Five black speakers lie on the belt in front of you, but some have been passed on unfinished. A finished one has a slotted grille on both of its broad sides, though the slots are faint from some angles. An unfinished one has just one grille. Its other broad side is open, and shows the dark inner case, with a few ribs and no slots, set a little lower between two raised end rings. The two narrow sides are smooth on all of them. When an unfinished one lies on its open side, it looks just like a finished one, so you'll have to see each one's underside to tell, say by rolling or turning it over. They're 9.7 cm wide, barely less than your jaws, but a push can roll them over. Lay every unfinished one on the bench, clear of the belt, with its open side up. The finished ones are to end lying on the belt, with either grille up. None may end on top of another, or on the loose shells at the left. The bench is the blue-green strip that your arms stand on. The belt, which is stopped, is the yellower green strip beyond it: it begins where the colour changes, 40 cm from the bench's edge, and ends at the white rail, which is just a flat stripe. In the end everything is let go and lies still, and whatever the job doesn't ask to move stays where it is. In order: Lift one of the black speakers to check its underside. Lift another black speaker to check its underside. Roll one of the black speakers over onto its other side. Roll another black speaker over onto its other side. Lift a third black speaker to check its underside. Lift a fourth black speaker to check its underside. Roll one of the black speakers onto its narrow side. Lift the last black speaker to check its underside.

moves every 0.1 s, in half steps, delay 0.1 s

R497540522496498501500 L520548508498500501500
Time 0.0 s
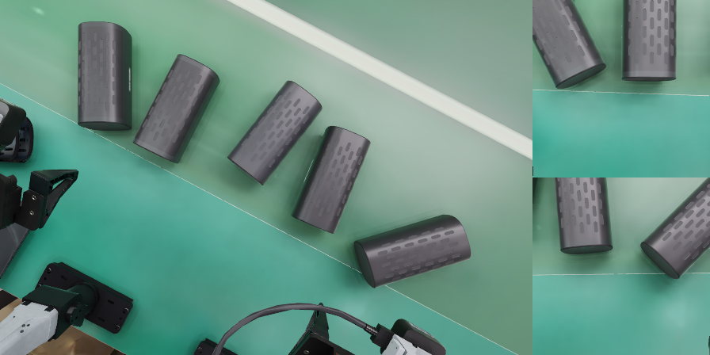C587 R531600210523587544588501452098 L428605262521590537589497455099

R492582543493496505500 L540596517494500502500
R490614561491496505500 L556632524495498504500
R493612573496496501500 L558626536503494503500
R502606580499498498500 L556618550509492501500
R505606583499500498500 L557618556509490501500
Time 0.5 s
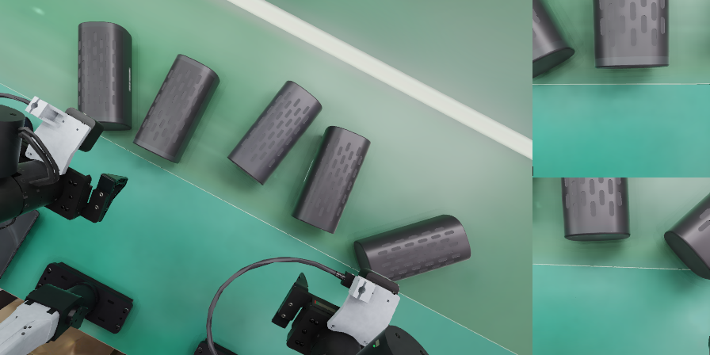C587 R527623218515592536590502457098 L437631261520594526588495452099

R505608583499500498500 L550620554509490501500
R504608581500500500500 L541618547509490501500
R504606569 L523570539513492500500
R505602556504502499500 L513526536515492499500
R506562538507502495500 L507496531515494499500
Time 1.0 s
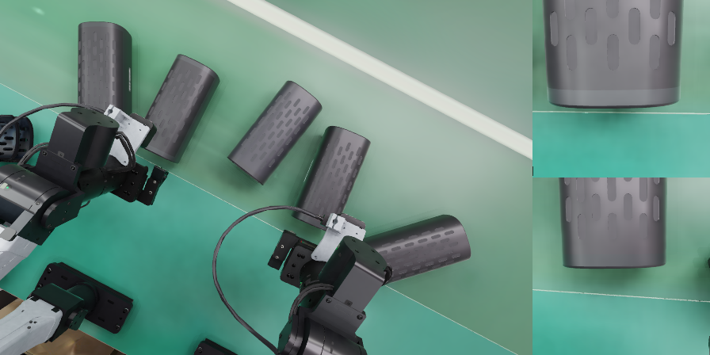C587 R525647229512594531591502459098 L444652265518595525589495455099

R508526529507502495500 L503494520511496500500
R508500521509502495500 L500496511507496502500
R503496514505502496500 L498498507505496502500
R500500506 L497500503
R498502505
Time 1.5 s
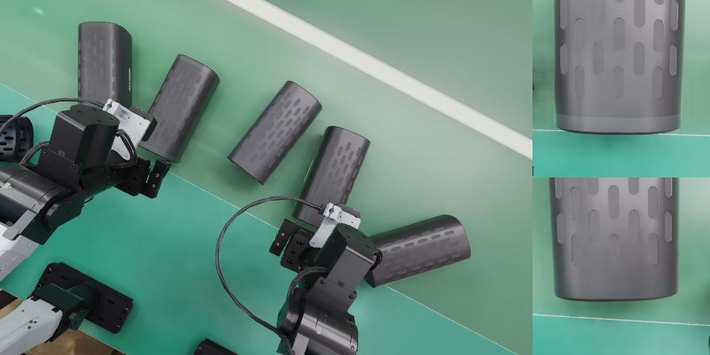C587 R527650232514593533591501458098 L445651268518594530590497456099

R497502503
hold
hold
hold
hold
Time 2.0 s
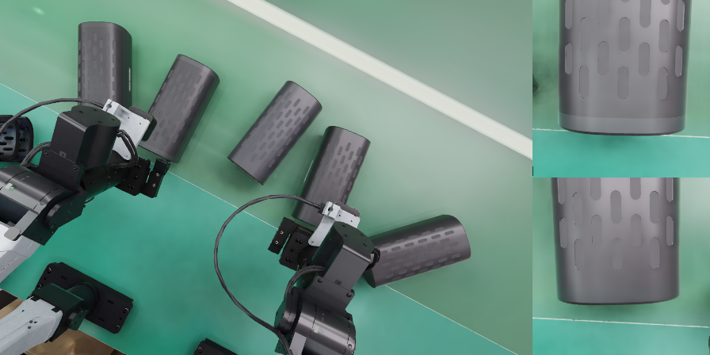C587 R526650232515593534591501458098 L444652268517594530590497457099

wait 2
R518528536 L513526536500504500500
R534554575500498500500 L526554571500508500500
R543560593 L537568589500508500500
R545538599509498497500 L543554593504508499500
R541510596515498495500 L543528593509506495500
R539504594515498495500 L544520592510506492500
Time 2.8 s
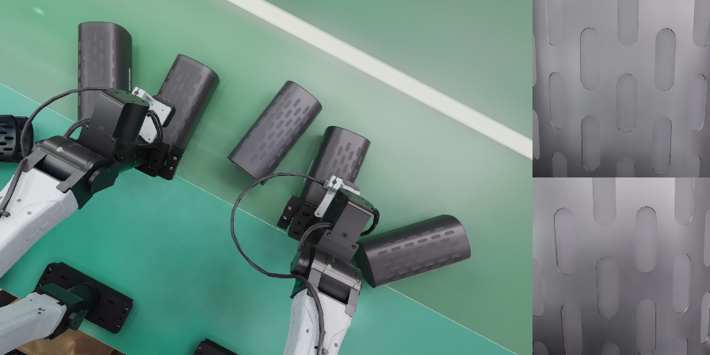C587 R532665243513595528591500458098 L449664278514595527590499456099

R535510585513498495500 L541524583508506493500
R532514576509498497500 L537530572504506494500
R525510561508498497500 L530524559504506492500
R522504554508498497500 L527518550502506493500
R517494541508500497500 L522510537502508493500
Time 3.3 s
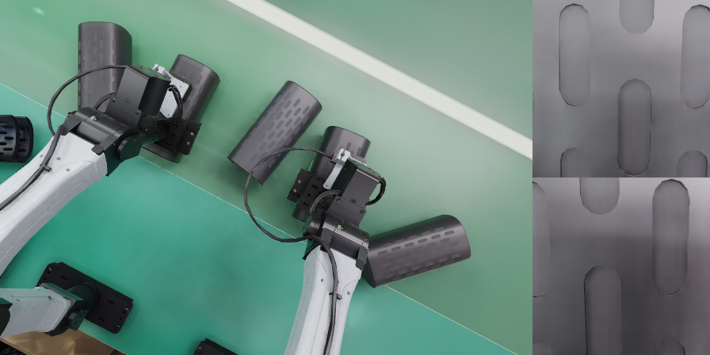C587 R536671254513594530591500458098 L454671289514594529590500456099

R515494535508500497500 L518506532502508493500
R511494530508500497484 L513504523500506494484
R510494528508498499484 L511502519500506494484
R510494526508500499486 L513502519500506494486
R510494526508500499486 L513502519500506494486
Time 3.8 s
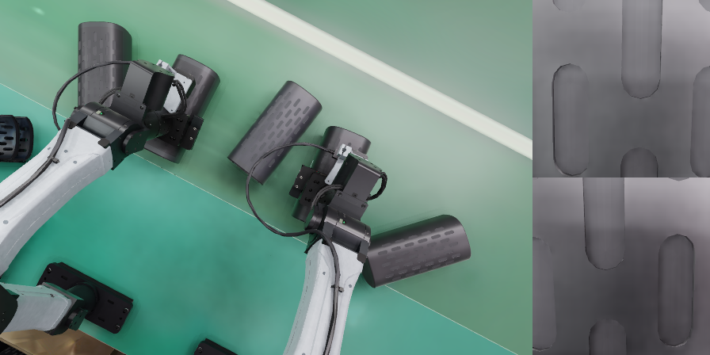C587 R537671255514594530591500458097 L455671291515594530590500456097

R511494526508500497486 L513502519500506494486
R511424543520498497490 L524434530508508486490
R513354559533494497490 L534366541518510479490
R498330554539490513490 L533342533512514462490
R486318548548484532490 L529328526507516449490
R469330520551480552490 L510336503494518432490
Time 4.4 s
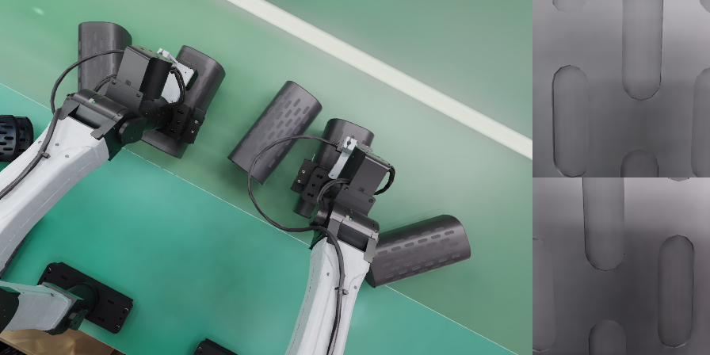C587 R536662261506593536592509461097 L458662294525593527588490453097

R462340490549478565490 L495344485484518423490
R458340473552476573490 L490350472479520414490
R452332473558474577490 L489352464476520411490
R445336473557476581490 L488358455471518410490
R443344467556478584490 L487366452469516409490
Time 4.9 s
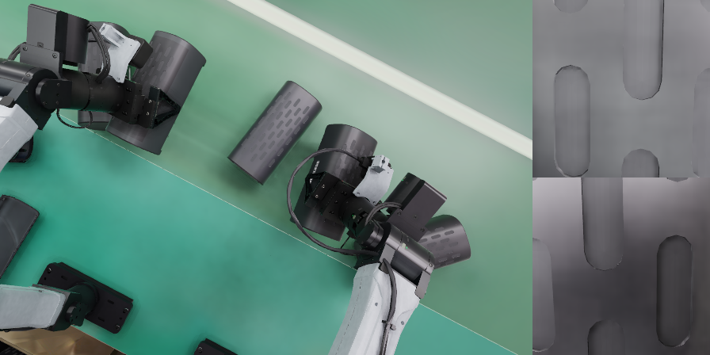C587 R533654253466581547577553465097 L449649292559580510576448462097

R446358464552482583490 L483380453465514411490
R448378457547484587490 L480400452459510411490
R467412463538488580490 L471430472460506421490
R485436469531494574490 L462444490464500430490
R488430485530500553490 L482440496478498446490
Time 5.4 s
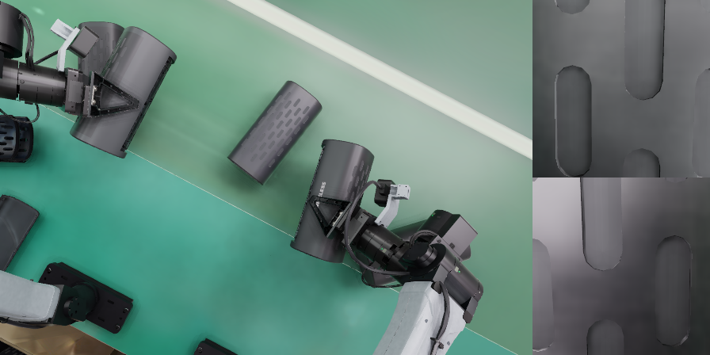C587 R531650244434555551551583476097 L439643290583555494553418477097

R484416497529504538490 L501430491491498457490
R479398508529506528490 L519420482495498463490
R483396511528508524490 L525420487498498465490
R485402512525508523490 L524426491498496467490
R487406511523508523490 L523430494497494469490
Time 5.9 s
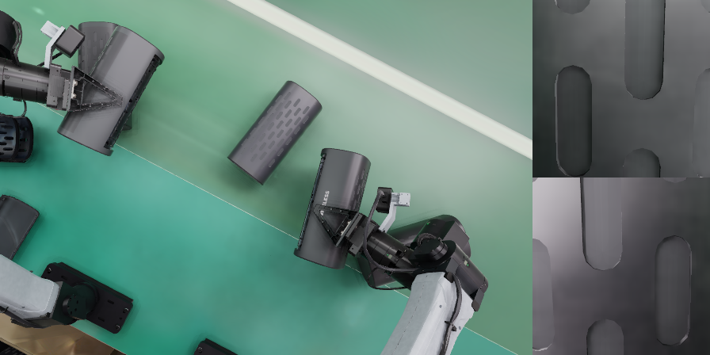C587 R531650242430549552545587480097 L436642290587549492547414479097

R485412512521508522490 L521436494496494472490
R484426508516508522490 L517444494496494476490
R482440504510508522490 L515454495494494479490
R486450503508508516490 L511464494496496482490
R491458503507508512490 L509472497498496488490
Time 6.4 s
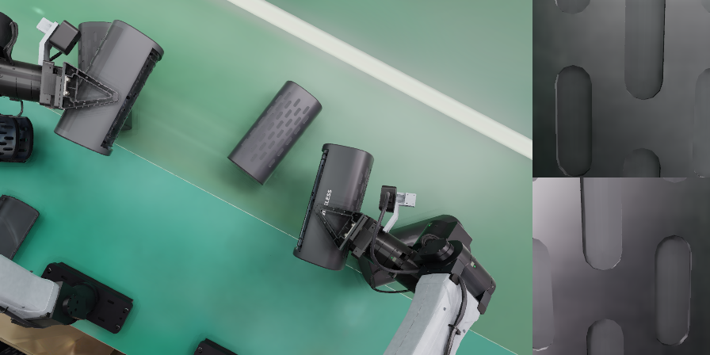C587 R530643244427540556539591485097 L438637289591541492539410482097

R494470502505506507490 L506480500500498494490
R498486501502504506490 L503488501
R500502500498502505490 L500492500
R502512499 L498494501
R501514497 L499496498
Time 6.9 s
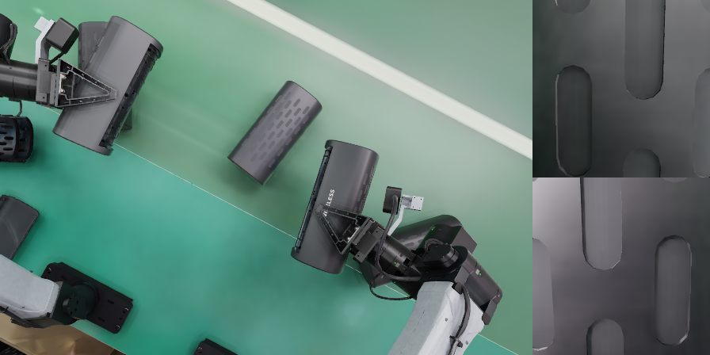C587 R529638244428536559537592488097 L439635289592538493536408483097

R502514499 L499498498
R502514499
R502512499
R502512499
R502512499
R502512499
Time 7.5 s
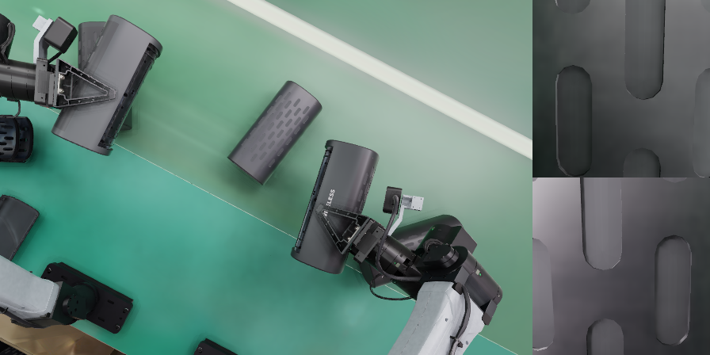C587 R529638244428536559536592488097 L439634289592538493536409482097

R500512500 L498504501
R500512500 L498504501
R506538475487508464490 L466526478516500532490
R513566448475516426490 L435546456532502565490
R503560416468520401490 L413548430542502585490
R511522415475520386490 L398540431546498590490
R521500422480522382490 L391542440546496590490
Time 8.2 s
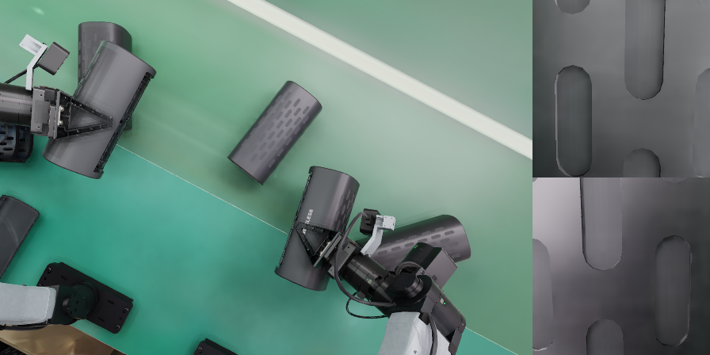C587 R523648229444565552557575468097 L432634276578563500559427467097

R525506423479524384490 L388550445542494591490
R524512421474528388490 L385550453542492591490
R532508418474534388490 L382542458544492592490
R538496431482536387490 L385536470544492586490
R541482444493538388490 L389534483545492582490
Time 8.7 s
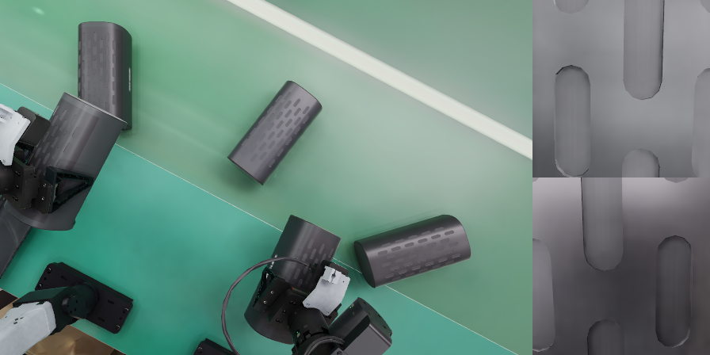C587 R512652206490593536584527453097 L417637256542589519584470455097

R546492479507530404490 L403542502541492570490
R550502507520524420490 L412550515538492563490
R561518533525522440490 L428560535533492550490
R566522552532518452490 L439566550532492540490
R554534536522514466490 L448574562529494532490
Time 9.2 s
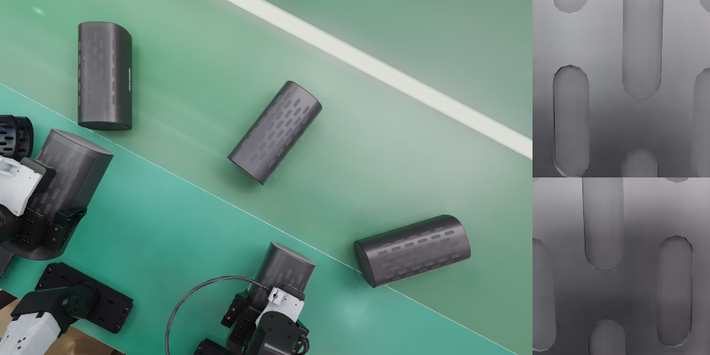C587 R505663195514595527588501453097 L410647247521593531589495454097

R535546513509508478490 L454580566527494526490
R536522517509508478514 L458574565526494525490
R543500529514508474500 L459568562523494523490
R556474554514508474500 L467572531509496520490
R565460568512508474500 L474584499493498515490
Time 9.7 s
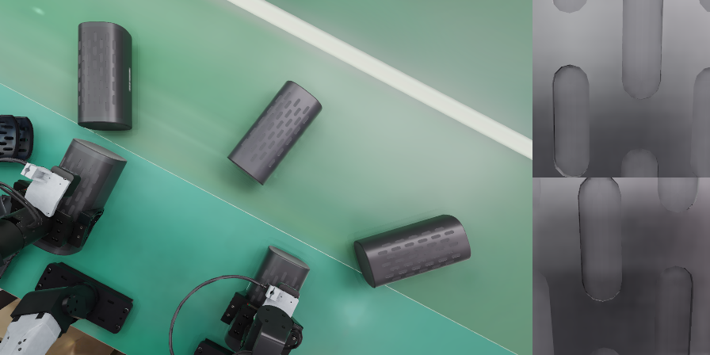C587 R504670193513596526588501452098 L409663246520593532589497454097

R573428582514508474500 L475564501493498515514
R573402590516506473500 L473540514499498515500
R561382574517506470494 L481502552508498516500
R547370559517504470494 L490486572509496518500
R503408526507504474460 L494458583507494519500
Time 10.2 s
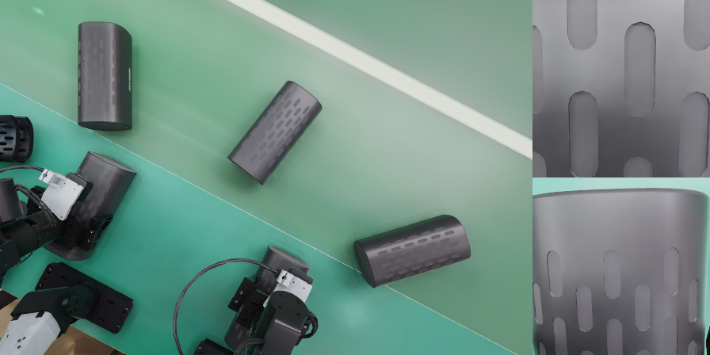C587 R509655206514594531588503452093 L411668244522594526587493452098

R465444504502506476463 L494440583505490519500
R443470495502510476460 L475426565503488520495
R448472498509518471463 L459430534494486519495
R469486509515524471460 L420466504486486520460
R485500518519526472473 L391494487482488520462
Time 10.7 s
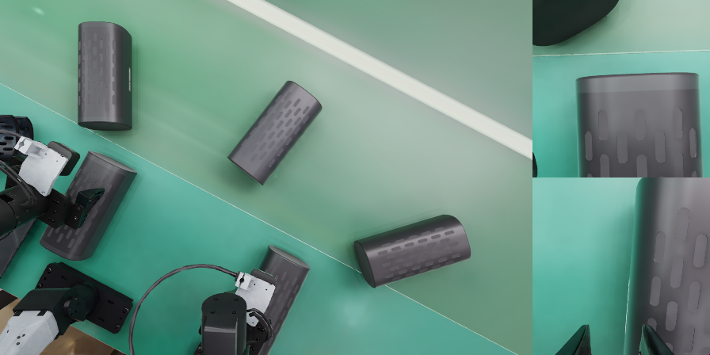C587 R489651204510596527592501461010 L413648256523591535587497451076

R502528523521526475490 L372520481479492518460
R508558521518522480500 L378528481482500515462
R510578528518518485500 L398546488484508514460
R507580542521514488500 L411560494486510514472
R510548552527510488500 L436584500489512510488
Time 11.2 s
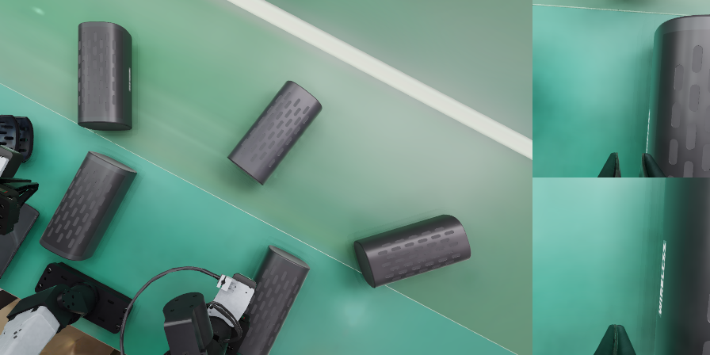C587 R485664199512597521589499455000 L394648253519593533590497457000

R512516555529508487500 L453602505493510509500
R517492558531508486500 L469618509496508506500
R519488553528508483500 L473622519499506504500
R523490545525506482500 L468592522501502508500
R523490540523506481500 L464564519500500513500
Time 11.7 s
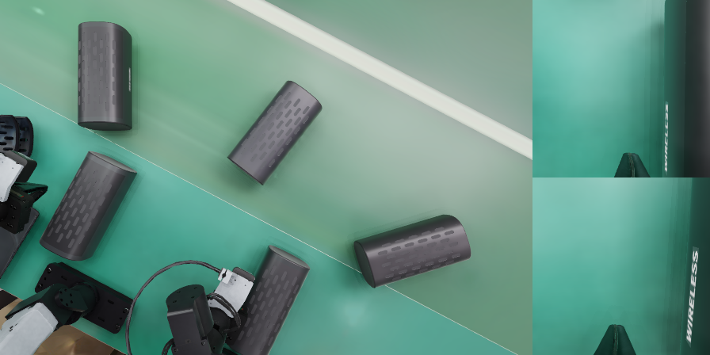C587 R483667201510596524589503454000 L393662252526592530588491453000

R526492535520506480500 L465542515499500515500
R528492530517506481500 L469540507497498514500
R528492524513506483500 L470542500491498512500
R525494516510506486500 L471544498490498512500
R521496510506504487500 L473540495490496512500
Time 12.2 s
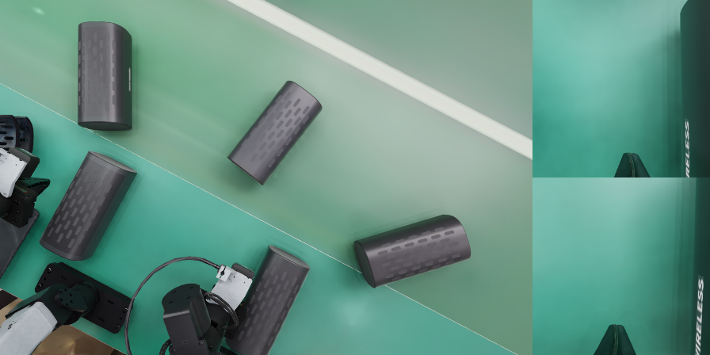C587 R484666205514594532588502453000 L392664255525591533587493452000

R516498503501504491500 L476528494491496512500
R509498501 L478514497496496512500
R504500499 L482508498497498510500
L490506497498500505500
L496504495
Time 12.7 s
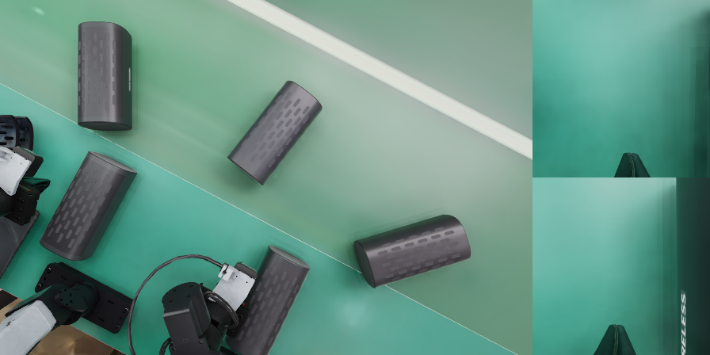C587 R486666205519593532588499452000 L389667255520593531588497453000

L501502496
L503500497
L505500496
L504500499
L504500499
L504500499
hold
R527484486501498502500 L533490486
R554470472 L564482470499502498500
R575458460503494501500 L585466458
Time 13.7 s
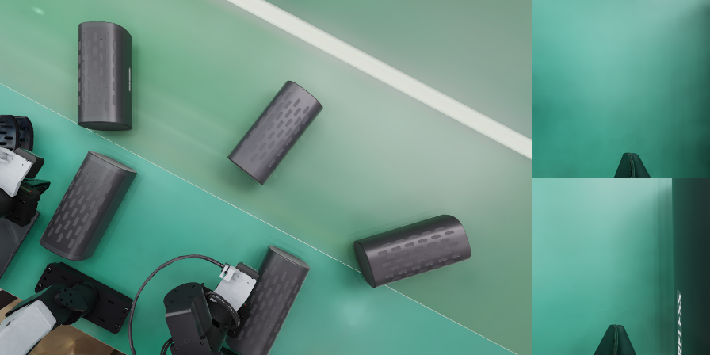C587 R490664205519592533585501448000 L392668253520593530587497451000

R573460450497484499500 L592452454
R569472445491478499500 L590456448497492499500
R574478441489478498500 L589464440492488496500
R581486436487478494500 L592478432490486495500
R580494434486478492500 L596492424486484490500
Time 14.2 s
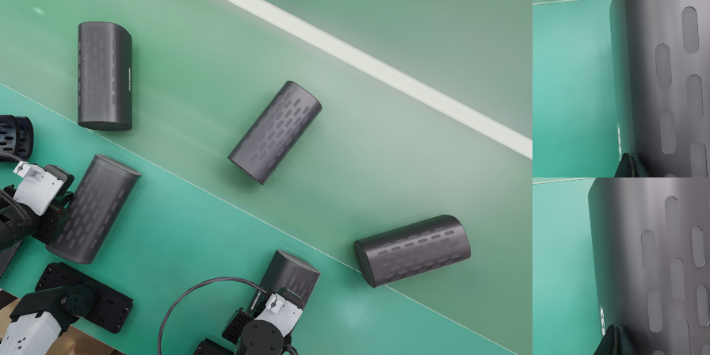C587 R508654198517590539583508445000 L409657247518591536584505446000

R565482440482476492500 L585482424481484490500
R547464449483474495500 L573468426479482489500
R536450476487480500514 L549452448478476493514
R543436506498490501509 L533432473487472498508
R564458541503516501532 L505440554496456499529
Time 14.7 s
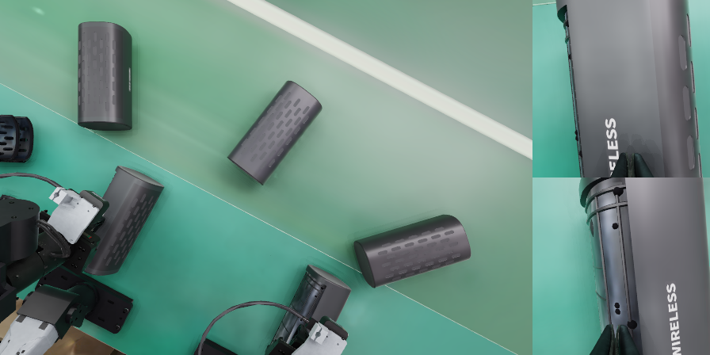C587 R523646189522593531583499444011 L426650237522593529584497446010

R581480564503540503524 L486462612500444500522
R600494583504562501540 L469484654501434502540
R618490595506576493527 L472482680511434500528
R627484598510584488539 L478468696519436499540
R631478597512588485526 L478460702525436499528
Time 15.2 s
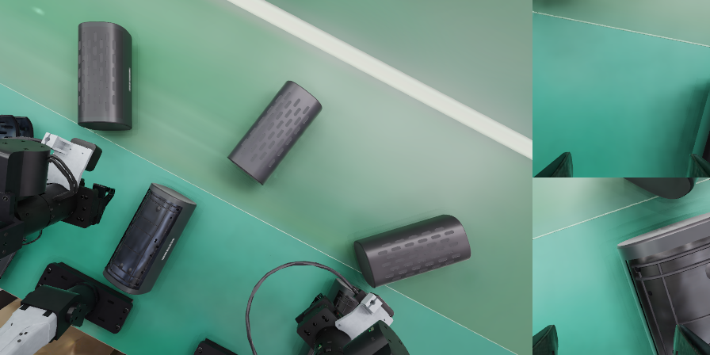C587 R539647201523596517561499421074 L423650259509597524597496476071

R608502580512576485524 L479484670523444500527
R584528561509562488512 L480514633522452501514
R548526533507540491506 L485512580517466500507
R532508522507522491500 L490492555517478500500
R522488520509510488500 L492474543517484500500
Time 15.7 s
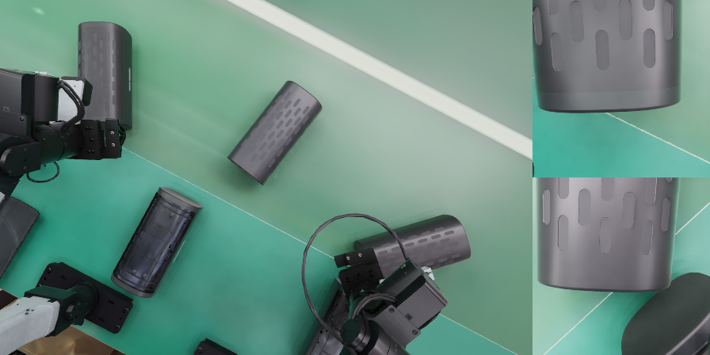C587 R553652210531595507530498405098 L420655278503596528600498498098

R518486519509504488500 L494470536517488500500
R515486518507502491500 L493472534515490501500
R513488517505500492500 L493474532515490501500
R509488514504500494500 L495476527513492500500
R508490510 L496484518509494501500
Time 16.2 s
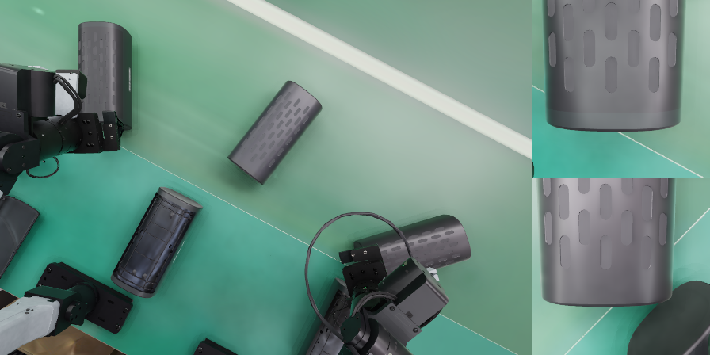C587 R554651211534594509527499404098 L420652282501594533600498502098

R505494507 L499492509
hold
hold
hold
hold
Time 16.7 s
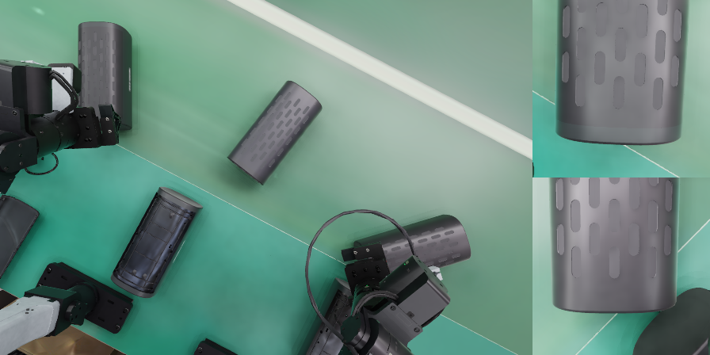C587 R555650212535593510527500404098 L419651283500594535600498504098

R532528512500502500500 L494528530500506500500
R567554525500504500500 L487556562500512500500
R585568529 L487570581499512498500
R587564523 L494568583499512498500
R580548520 L509550578502512495500
R575538524503496497500 L507544576504510499500
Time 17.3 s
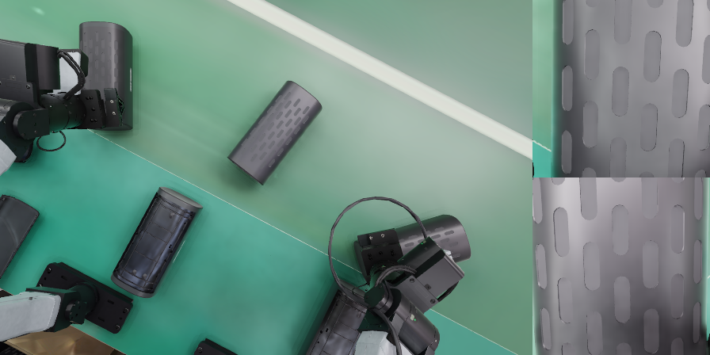C587 R567661216535593506523498403098 L417662296501594534600498503098

R568540524504494499500 L503548565502510499500
R563554520503494501500 L502546559499510498500
R552556521506492504500 L502538546499508498500
R542558527508490505500 L503534537499508498500
R529552532512488504500 L502526523497508499500
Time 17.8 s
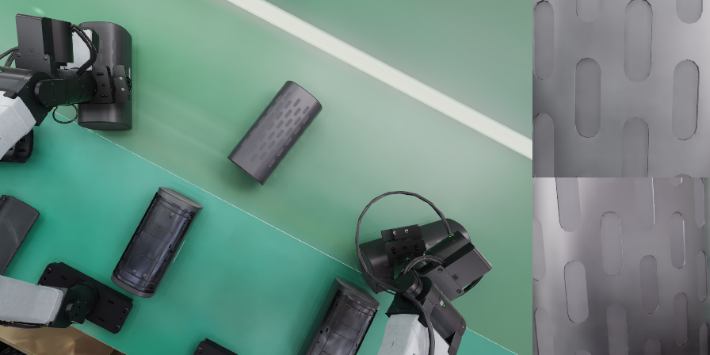C587 R579665215538593500519492402098 L417669308501593536600498503098

R518540538515486505500 L503522514497508499500
R500500500500500500500 L500500500500500500500
R500500500 L500500500
hold
hold
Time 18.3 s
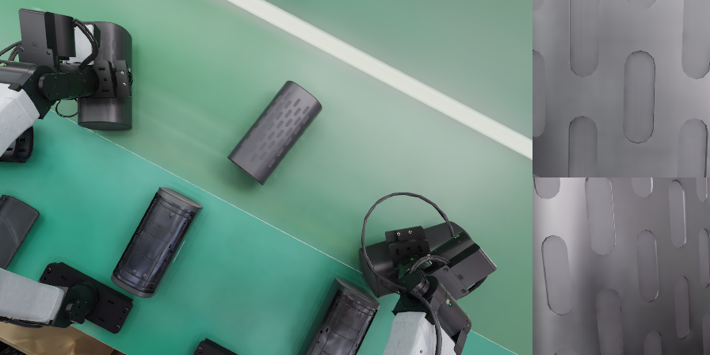C587 R579665215538593500519492402099 L417669310501593536600498502098

L501510497497504499500
L503520497496510499500
L503520497496508499484
L503520497495508498484
L502520495495508498486
L502520495495508498486
L502520495495508498486
L511448513506510493490
L517378528517512489490
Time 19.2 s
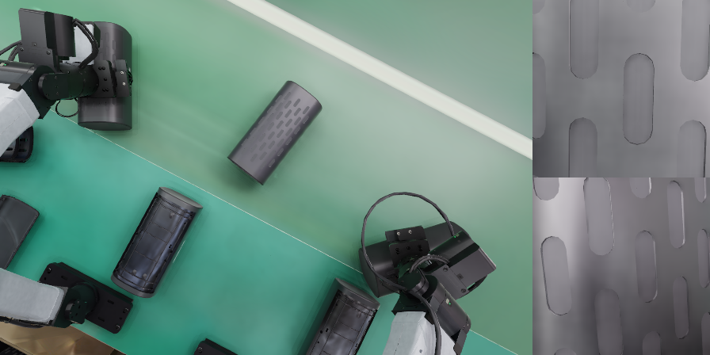C587 R579665215538593500519492402099 L417669310501593536600498502097

L522354524519516472490
L527340520523520453490
L522350496519524436490
L516352475516528422490
L517352464515530414490
